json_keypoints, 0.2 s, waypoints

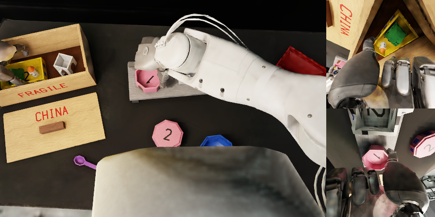R 503 87 65, 15 -10 -98, -60 -80 -1, 82, tips -66 -43 201, -67 -142 202, -28 -75 100, -8 -78 93, 10 -86 82. L 493 483 59, 0 1 -100, 98 19 0, 84, tips -58 50 198, -60 151 197, -26 77 97, -6 79 93, 13 86 84. Camera 175 37 783, 30 2 -96, 6 -100 0
{"right": {"points": [484.8, 99.2, 183.3, 533.8, 128.3, 66.0, 472.7, 46.2, 64.8], "thumb": [-66.2, -42.8, 201.4], "index": [-67.1, -141.7, 201.5], "middle": [-28.3, -74.8, 99.6], "ring": [-8.3, -77.8, 93.4], "little": [9.9, -85.7, 81.7]}, "left": {"points": [493.9, 482.6, 178.7, 544.5, 493.0, 58.6, 442.1, 473.6, 58.9], "thumb": [-58.1, 50.0, 197.7], "index": [-59.8, 150.6, 197.2], "middle": [-26.0, 77.3, 97.3], "ring": [-5.5, 79.4, 93.1], "little": [13.1, 86.4, 83.8]}}

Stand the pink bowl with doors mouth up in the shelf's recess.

{"right": {"points": [484.4, 99.5, 182.8, 536.3, 132.7, 65.7, 469.8, 42.8, 64.1], "thumb": [-67.4, -39.7, 200.8], "index": [-68.3, -143.8, 201.1]}, "left": {"points": [493.6, 483.9, 167.3, 543.8, 493.3, 47.2, 442.5, 474.4, 47.5], "index": [-59.8, 150.7, 197.2]}}
